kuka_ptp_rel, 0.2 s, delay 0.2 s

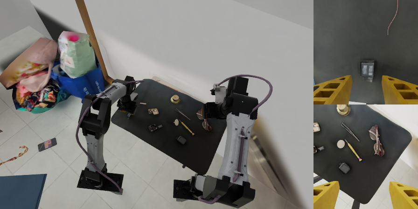R joints -10 78 92 -81 -7 -16, 281 -257 293, 41 6 -91, 13 -99 -1, 60. L joints -10 120 88 -58 1 3, 384 161 39, -1 0 -100, -23 -97 0, 36. Camera -100 -32 930, 53 3 -85, 9 -100 2

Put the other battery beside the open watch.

R: PTP_REL {A1 -0.92, A2 0.02, A3 0.89, A4 -0.42, A5 -0.09, A6 1.07}
R: GRIP(60.0)
L: GRIP(35.2)
